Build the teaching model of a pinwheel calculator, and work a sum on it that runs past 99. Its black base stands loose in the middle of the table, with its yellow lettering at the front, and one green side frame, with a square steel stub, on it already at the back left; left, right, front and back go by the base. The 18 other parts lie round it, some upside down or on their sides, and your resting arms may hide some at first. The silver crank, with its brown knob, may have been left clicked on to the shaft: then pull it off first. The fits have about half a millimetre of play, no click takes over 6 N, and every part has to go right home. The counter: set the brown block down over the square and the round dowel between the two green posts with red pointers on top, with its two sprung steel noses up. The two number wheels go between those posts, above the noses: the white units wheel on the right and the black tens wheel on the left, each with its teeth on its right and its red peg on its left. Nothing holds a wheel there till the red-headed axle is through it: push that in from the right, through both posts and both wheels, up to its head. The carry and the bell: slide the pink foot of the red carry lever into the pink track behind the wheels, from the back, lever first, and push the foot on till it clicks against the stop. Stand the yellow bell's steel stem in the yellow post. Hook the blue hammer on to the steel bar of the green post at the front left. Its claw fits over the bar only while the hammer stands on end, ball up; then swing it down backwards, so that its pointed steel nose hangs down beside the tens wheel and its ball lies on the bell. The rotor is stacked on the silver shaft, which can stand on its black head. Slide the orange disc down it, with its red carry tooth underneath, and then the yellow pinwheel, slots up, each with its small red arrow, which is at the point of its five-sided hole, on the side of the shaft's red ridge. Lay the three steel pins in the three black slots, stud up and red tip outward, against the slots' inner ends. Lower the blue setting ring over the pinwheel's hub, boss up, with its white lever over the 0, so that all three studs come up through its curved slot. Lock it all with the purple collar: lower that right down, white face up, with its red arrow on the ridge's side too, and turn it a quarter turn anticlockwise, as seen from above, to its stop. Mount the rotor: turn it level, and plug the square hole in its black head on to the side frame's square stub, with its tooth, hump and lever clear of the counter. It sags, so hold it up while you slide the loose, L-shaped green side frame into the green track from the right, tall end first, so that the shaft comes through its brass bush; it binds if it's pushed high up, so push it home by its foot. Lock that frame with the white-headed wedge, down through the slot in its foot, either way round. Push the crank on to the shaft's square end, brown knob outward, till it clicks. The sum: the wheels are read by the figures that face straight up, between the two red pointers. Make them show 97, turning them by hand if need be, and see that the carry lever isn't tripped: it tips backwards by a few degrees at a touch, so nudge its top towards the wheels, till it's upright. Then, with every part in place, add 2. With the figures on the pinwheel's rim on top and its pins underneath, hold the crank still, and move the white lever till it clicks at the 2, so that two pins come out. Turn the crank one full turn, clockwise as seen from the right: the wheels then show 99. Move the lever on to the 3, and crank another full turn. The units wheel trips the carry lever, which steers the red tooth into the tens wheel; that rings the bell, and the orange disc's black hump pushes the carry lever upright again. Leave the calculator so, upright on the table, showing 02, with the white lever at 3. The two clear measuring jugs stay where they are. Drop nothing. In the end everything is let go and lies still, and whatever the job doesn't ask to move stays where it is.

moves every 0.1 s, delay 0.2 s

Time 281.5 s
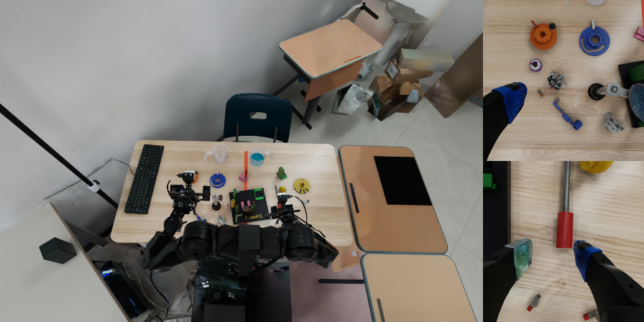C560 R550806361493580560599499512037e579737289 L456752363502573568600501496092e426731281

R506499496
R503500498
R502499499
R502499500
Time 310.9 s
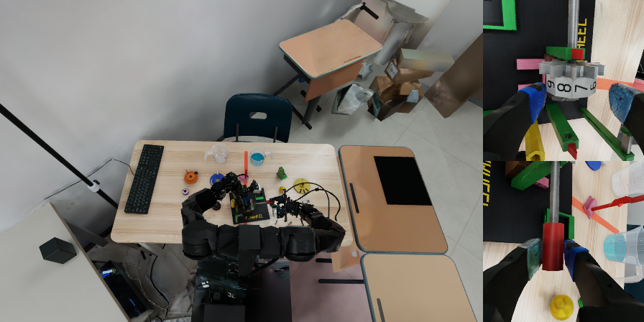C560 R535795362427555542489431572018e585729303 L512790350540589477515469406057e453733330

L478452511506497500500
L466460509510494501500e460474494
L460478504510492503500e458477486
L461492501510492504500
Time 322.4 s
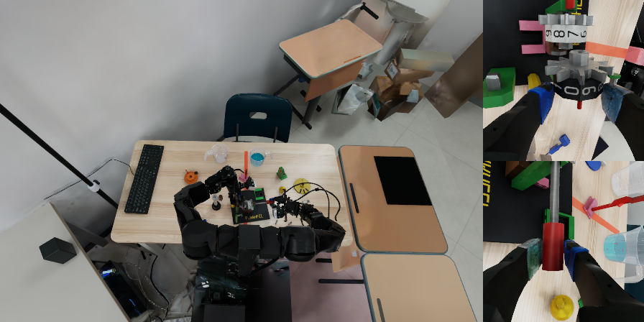C560 R534795362427555541489431572018e585729303 L503782350528593475514471405042e447726334

L501504499
L501502500
hold
hold
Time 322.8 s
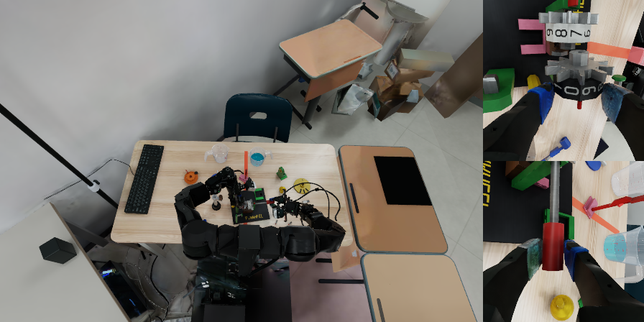C560 R534795362427555541489431572018e585729303 L503784349528593475514470406042e447727333

hold
hold
hold
hold
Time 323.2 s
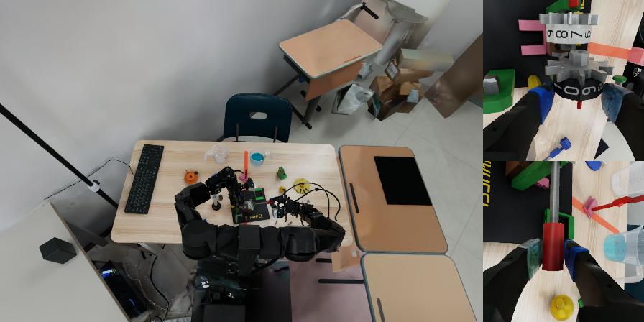C560 R534795362427555541489431572018e585729303 L503784350528593475514470406042e447727333

hold
L499500499
L498500498
L498500498
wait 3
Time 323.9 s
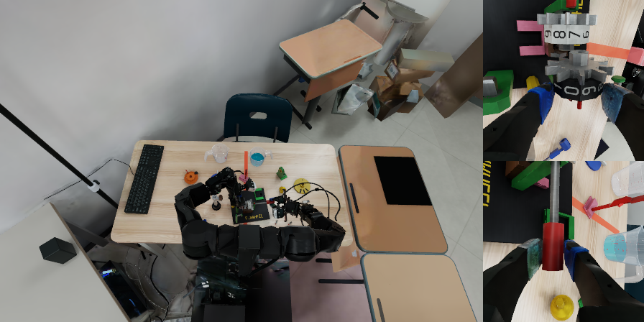C560 R534795362427555541489431572018e585729303 L503784349528592475513470406042e447727333

L499501500
L499502500499500501490
L499503500
L498503501499500502490
L500502500
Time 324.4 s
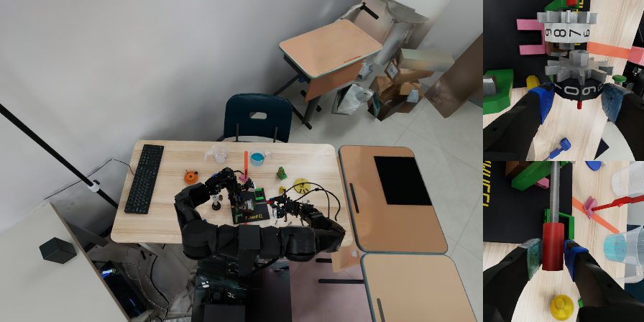C560 R534795362427555541489431572018e585729303 L503785349528593475514470406042e447727333

L500503500499501502490
L500503501
L500503501
L500504500
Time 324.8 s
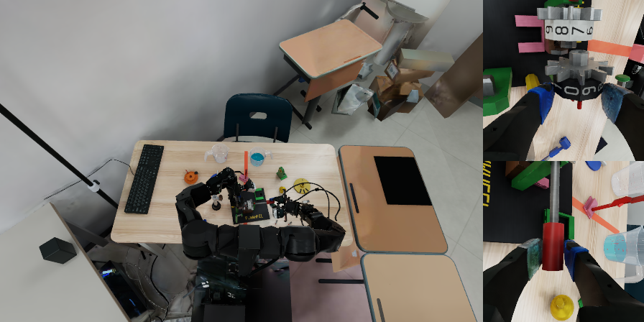C560 R534795362427555541489431572018e585729303 L502786349526593473514469406042e448727333

L500506500
L500505500
L500506500e505506497
L500507500e505506497
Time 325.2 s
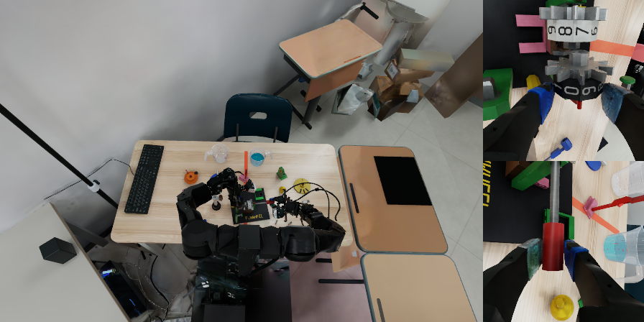C560 R534795362427555541489431572018e585729303 L502788349525593473514469406042e449728334

L500500500
L500500500500500500490
hold
hold
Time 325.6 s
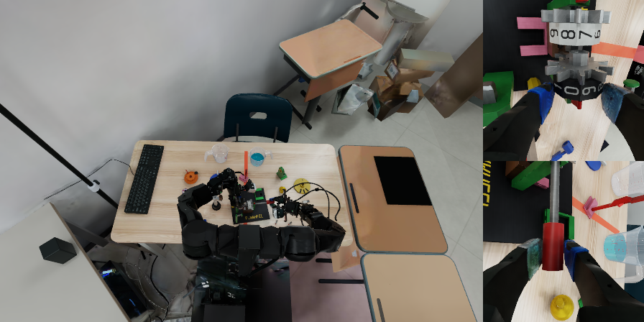C560 R534795362427555541489431572018e585729303 L503788349526593473514469406042e450729333

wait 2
L500500500
L500499500
L500498500
L500497500
L499498499499500502490
L498499499498501504490
L497502500499501504490
L498505501
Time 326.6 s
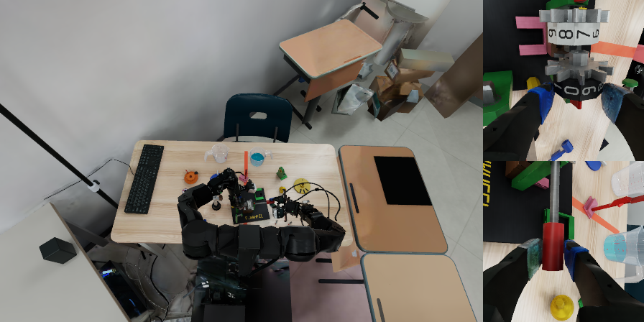C560 R534795362427555541489431572018e585729303 L503788349525593473513469406042e450729333

L499505501
L498507502
L497509501
L500500500500500500490
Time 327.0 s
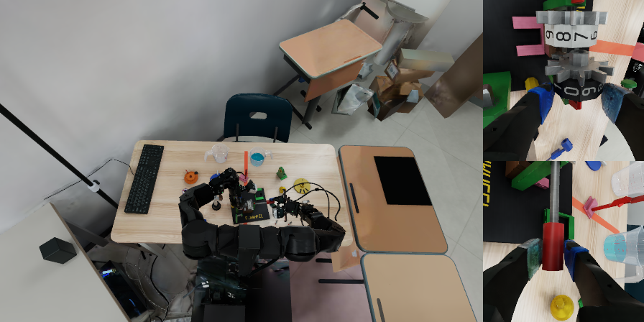C560 R534795362427555541489431572018e585729303 L503788349524593471513468406042e451729334

L500500500
hold
hold
L499499500
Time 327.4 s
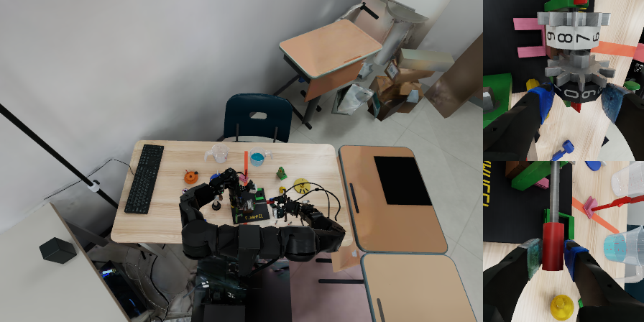C560 R534794362427555541489431572018e585729303 L503789349524593472512468406042e452729334

L500498500
L500498500
L500497500
L499497501500501502490
L498498501500502504490
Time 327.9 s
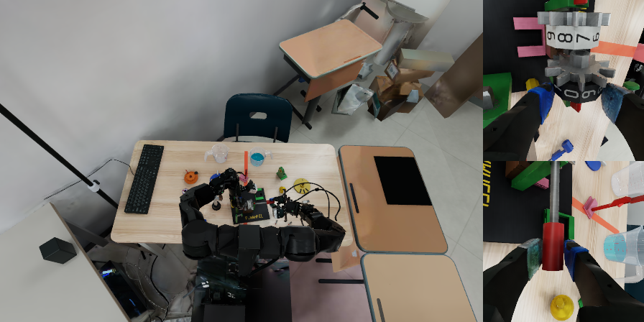C560 R534794362427555541489431572018e585729303 L503789349524593472513468406042e452729334

L498498501500503505490
L498498502500502506490
L498501502500501504490
L498505502
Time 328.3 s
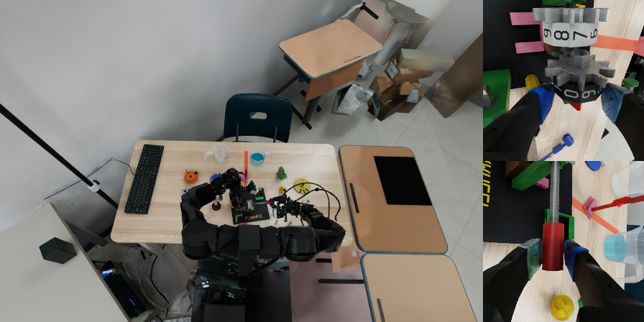C560 R534794362427555541489431572018e585729303 L502789348518594471512469406042e453729334

L498504501
L498506502
L498509502
L497508502
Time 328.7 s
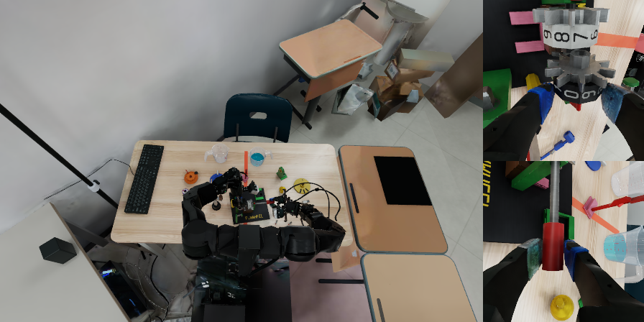C560 R534794362427555541489431572018e585729303 L502789349516594470510468406042e454728335

L497507501
L497506501
L497507501
L497507501
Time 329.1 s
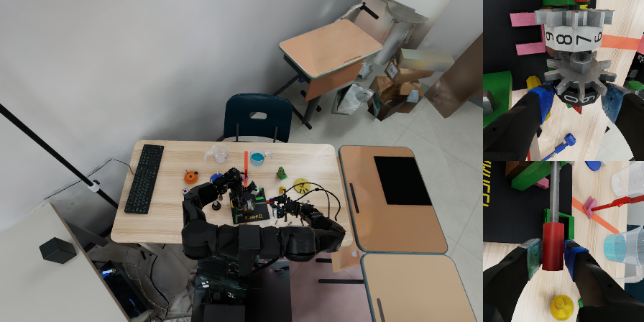C560 R534794362427555541489431572018e585729303 L503790349516594470511468406042e455729335

L500500500500500500490
hold
hold
hold
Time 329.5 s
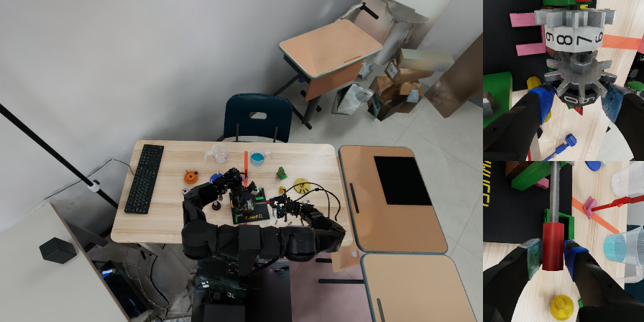C560 R534794362427554541489431572018e585729303 L503791349516594470510468406042e455729335

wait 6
L499502500
L499503500
L499504500
L499505500
L499506500
L500500500500500500490
hold
hold
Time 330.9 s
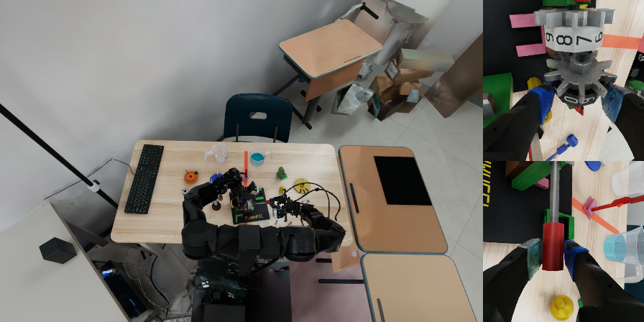C560 R534794362427554541489431572018e585729303 L502791349516594470509468406042e455729335

hold
R501500500 L500498500
R502500501 L500496500
R502500501 L500493500
R502500501 L500491501
R502500501 L501494501
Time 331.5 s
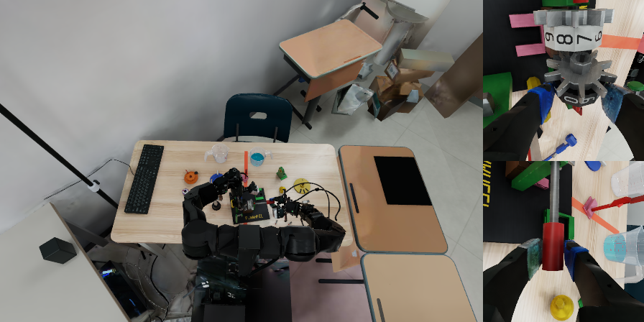C560 R535794362427554541489431572018e585729303 L503790349516594470509468406042e455729335

R502500501 L501496502
R502499501 L501497501
L501497501
L501497502
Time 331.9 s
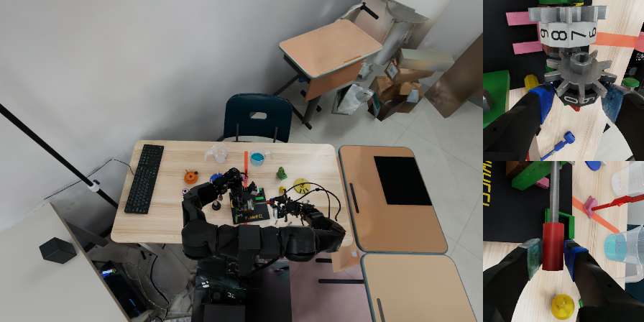C560 R535794362427554541490431572018e585729303 L502789348515594469509468406042e455729335

L501497502
L500498501
hold
hold
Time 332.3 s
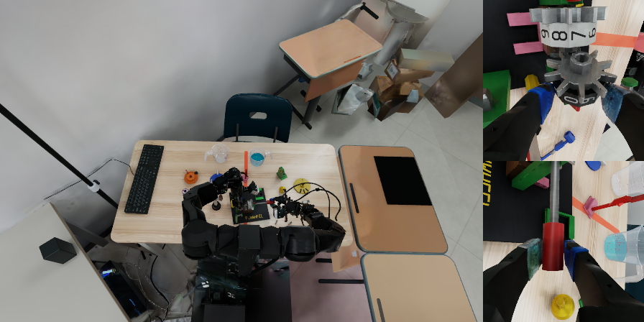C560 R535794362427554541490432572018e585729303 L502789348516594470509468406042e455728335

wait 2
L500499502500500500508
L500498503
L501498503
L502499502
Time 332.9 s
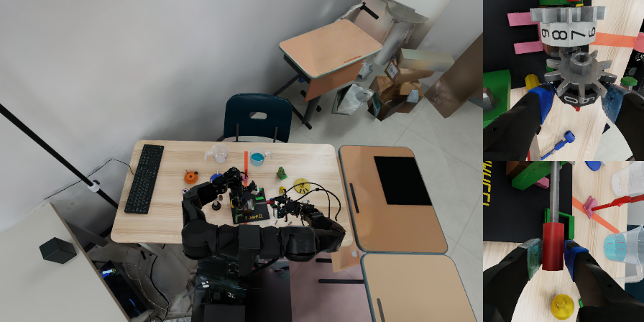C560 R535794362427554541490431572018e585729303 L502789349516594470509468406042e454728335

L504500501
L505500500
L504500500
L505500501
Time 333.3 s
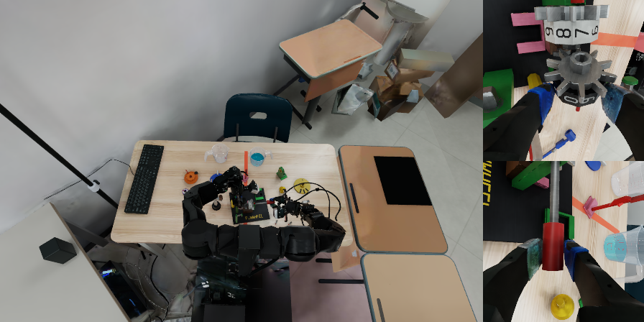C560 R535794362427554541490431572018e585729303 L503788349515594470509468406042e455728336

L506500501
L507500501
L507500501
L506499501
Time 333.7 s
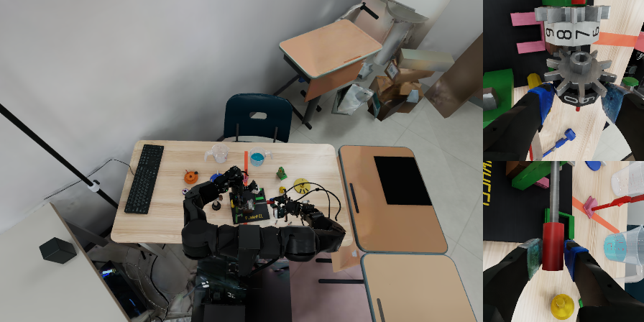C560 R535794362427554541490431572018e585729303 L503788349514594469510468406042e456728336

L505499500
L505499500
L504499501
L504499501
L503500500
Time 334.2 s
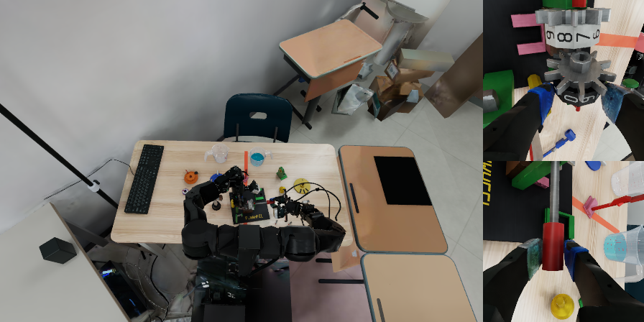C560 R535794362427554541490431572018e585729303 L503788349514594469510468406042e456728336

hold
hold
hold
hold
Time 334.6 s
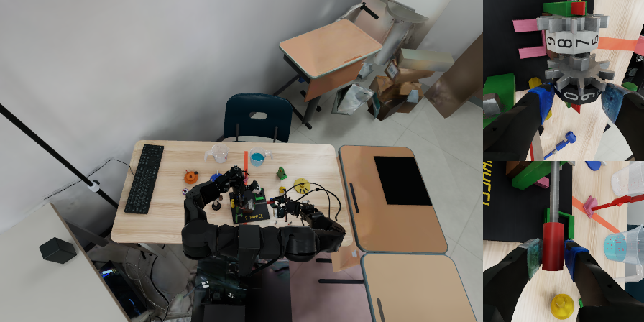C560 R535794362427554541490431572018e585729303 L504788350515594470509468406042e457728336

L499499499500501502490
L497499499500501504490
L494498499500500507490
L491497499500500509490
L492498500500501507490
L494500500500501504490
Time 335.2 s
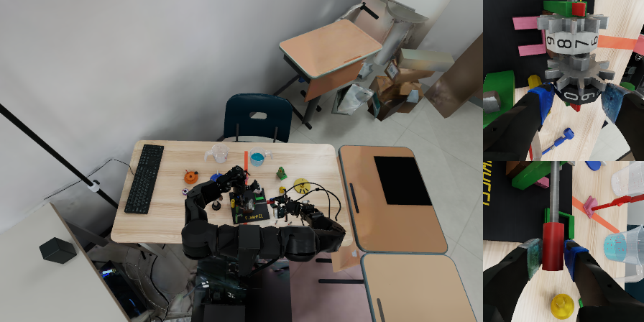C560 R535794362427554541490431572018e585729303 L504788350511595470512469406042e458727337

L494501500
L493501500
L494501500
L494501500
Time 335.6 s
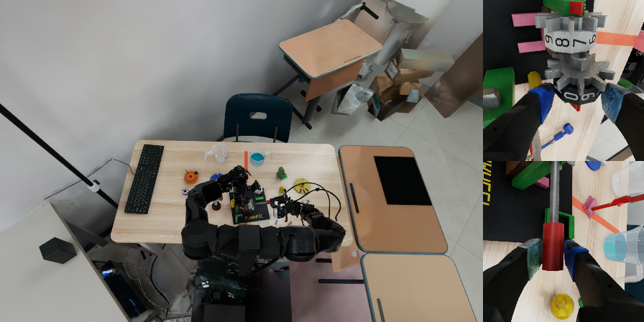C560 R535794362427554541490431572018e585729303 L504787349508595470511469406042e459727337

L495501500
L496501501
L498500500
hold
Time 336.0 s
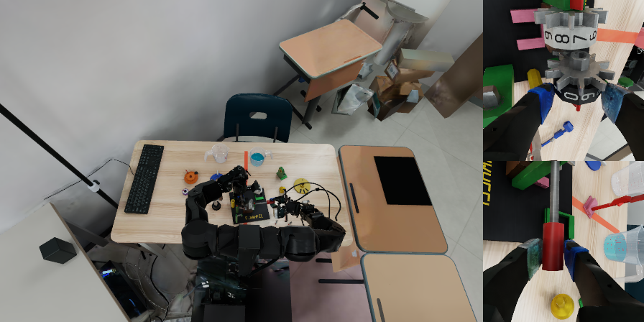C560 R535794362427554541490431572018e585729303 L504787349507595470511469406042e459727337

hold
hold
L498500501500500502490
L496500501500499504490
L497500501
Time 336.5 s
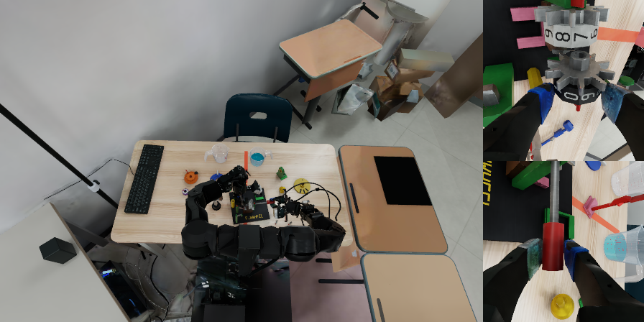C560 R535794362427554541490431572018e585729303 L503787349506595470512469406042e459727337

hold
hold
hold
L502500499
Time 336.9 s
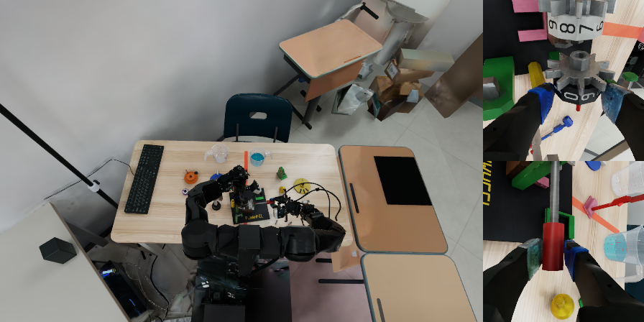C560 R535794362427554541490431572018e585729303 L502787350503595470514470406042e459727337

L503500498
L503500499
hold
L501501499
L500502499
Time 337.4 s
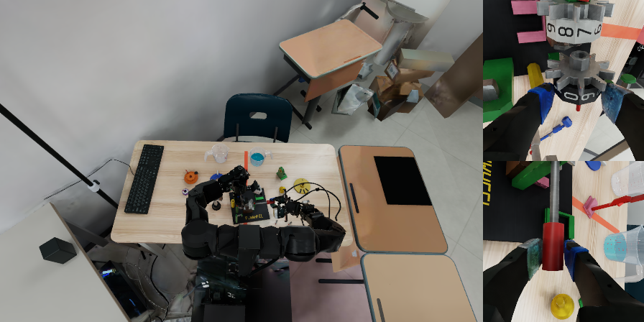C560 R535794362427554541490431572018e585729303 L502787349503595470514470406042e459727337

L500504499
L500505500
L501504500
L501504499
L501505498
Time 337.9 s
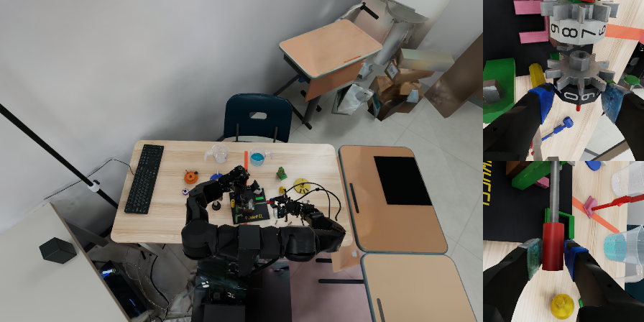C560 R535794362427554541490431572018e585729303 L502788350503595470514470406042e460727337

L500505498
L500505498
L500505499
L500505498
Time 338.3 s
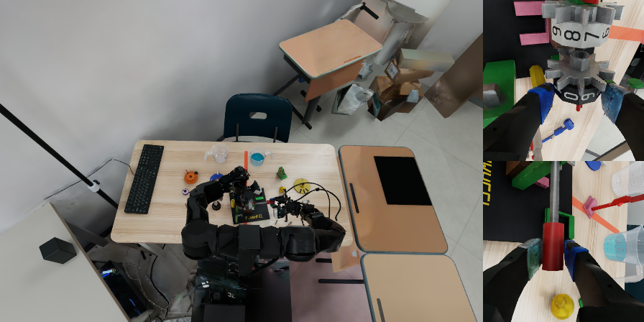C560 R535794362427554541490431572018e585729303 L502789350503595470514470406042e460727337

L500505498
L501505498
L500505498
L500504498
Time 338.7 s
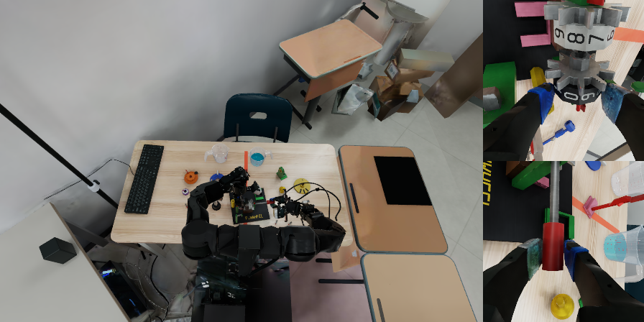C560 R535794362427554541490431572018e585729303 L502791350503596471514470406042e461728337

L500502499
L500502499
L500502499
hold
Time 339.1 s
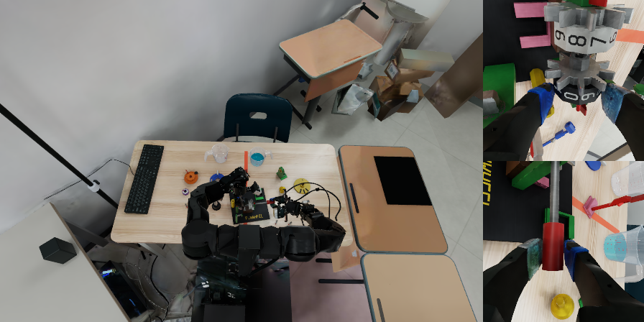C560 R535794362427554541490431572018e585729303 L503791350503595470514470406042e461728337

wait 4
L500501499
L501501498
L500501498
hold
hold
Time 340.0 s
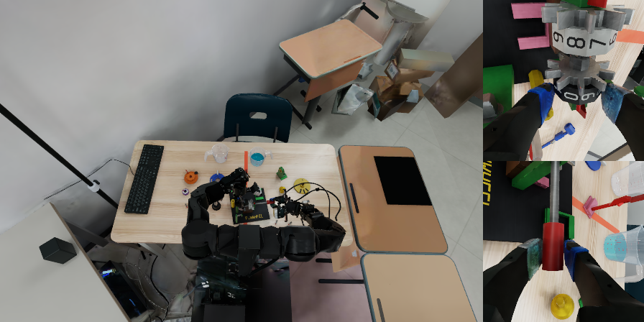C560 R535794362427554541490431572018e585729303 L503792349503595470514470406042e461728337

hold
hold
R500499500500500498490
hold
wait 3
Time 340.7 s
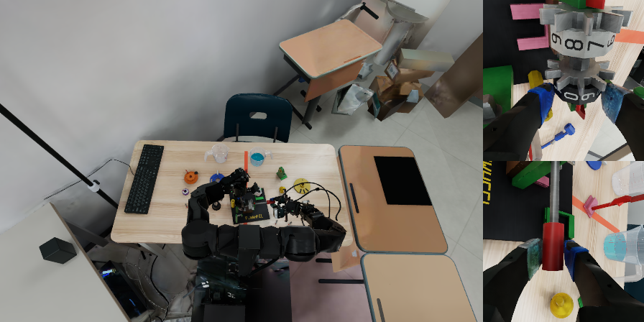C560 R535794362427555541489432572018e586728303 L503792349503595470514470406042e461728337

R497501499
R494500499
R494500499
R493500499
R492501498
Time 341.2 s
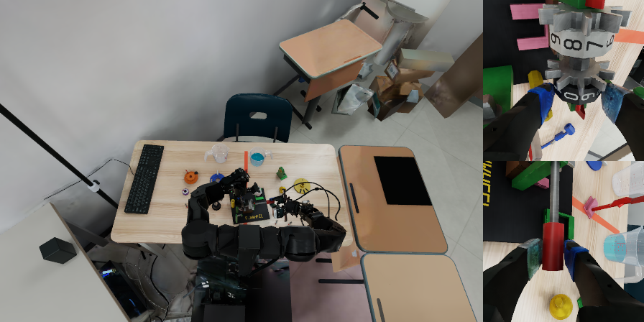C560 R534794362428556541488432572018e586728303 L503792349503595470514470406042e461728337

R493501498
R492501498500499501490
R490500498
R490500498500499502490
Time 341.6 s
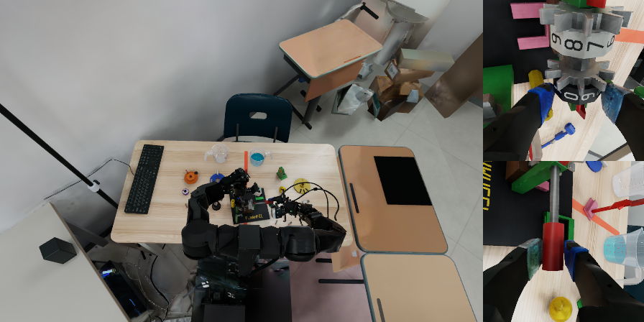C560 R533794362428556541488431572018e586728302 L503792349503595470514470406042e461728337

R491500498
R490501498
R491500497
R493500497
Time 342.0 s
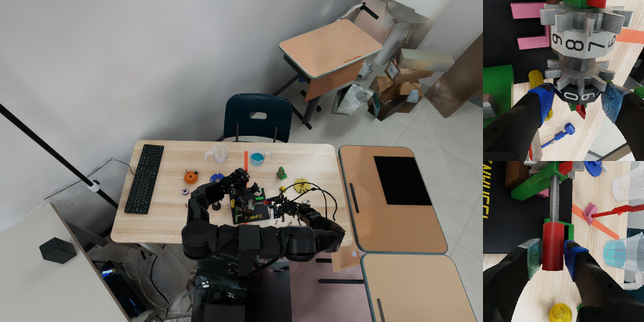C560 R531794361427555541488431572018e585729303 L503792349503595470514470406042e461728337

R496500498
R496500499
R497500499
R497500499
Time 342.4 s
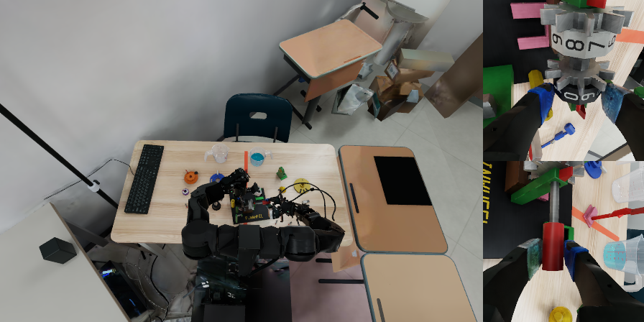C560 R529794361427555541488431572018e585729303 L503792349503595470514470406042e461728337

R497500499
R498500499
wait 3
L501500500500500500514
L500500500500500500507
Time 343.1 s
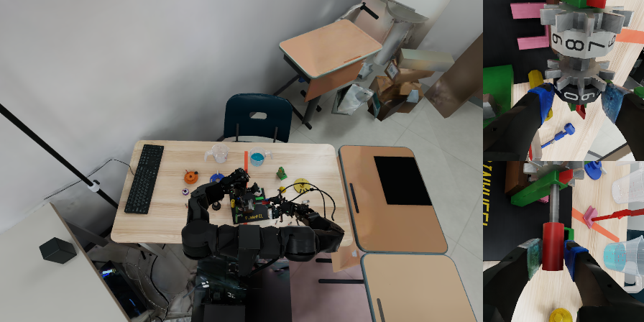C560 R529794361427555541488431572018e585730303 L503792349503595470514470406042e461728337

hold
hold
hold
hold
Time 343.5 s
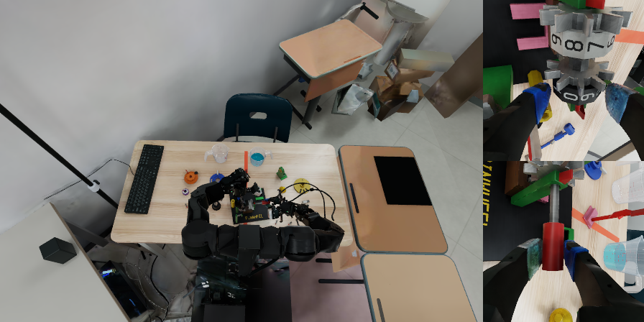C560 R529794361427555541488431572018e585730303 L503792349503595470514470406049e461728337

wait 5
R497500499
R494500499
R494500499
R494500499
R493500499
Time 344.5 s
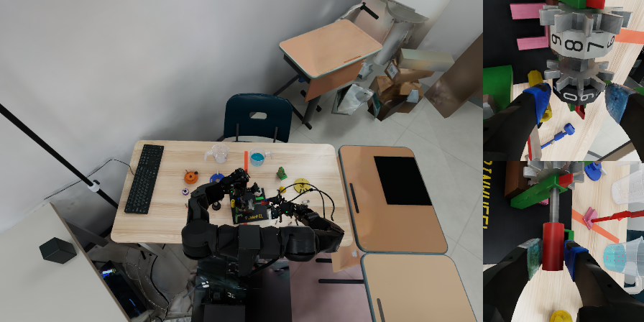C560 R528794361427555541489431572018e584730302 L503792349503595470514470406049e461728337

R495500499
R495500499
R493500499
R494500499
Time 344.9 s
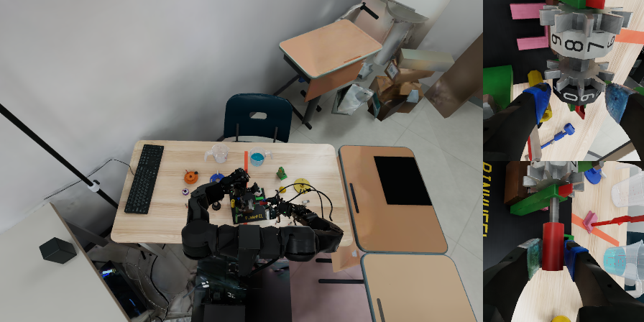C560 R526794360427555541489431572018e584730302 L503792349503595470514470406049e461728337

R494500499
R494500499
R495500499
R495500499
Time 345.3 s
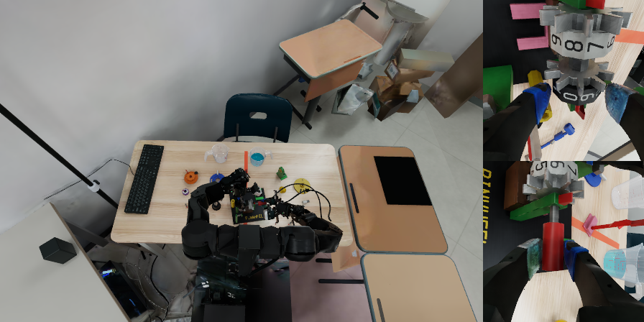C560 R524794360427555541489431572018e584731302 L503792349503595470514470406049e461728337

R493500499
R493500499499498501490
R492500498499497502490
R493500498
